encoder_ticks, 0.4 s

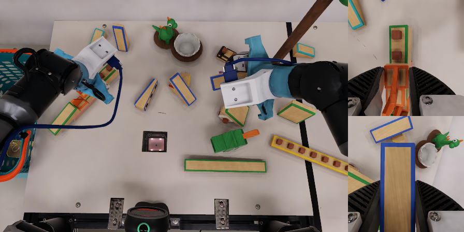R joints 9 84 -70 20 52 -110, 362 -152 176, 43 35 -83, 80 28 53, 31. L joints -21 98 -72 13 49 16, 392 196 92, 38 5 -92, -61 -74 -29, 29. Camera 117 -22 690, 28 1 -96, 1 -100 0
2151,3002,1257,2276,2635,798,31,1812,3160,1233,2201,2607,2233,29

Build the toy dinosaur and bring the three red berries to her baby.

2151,3002,1257,2276,2635,798,0,1816,3155,1252,2203,2598,2233,0
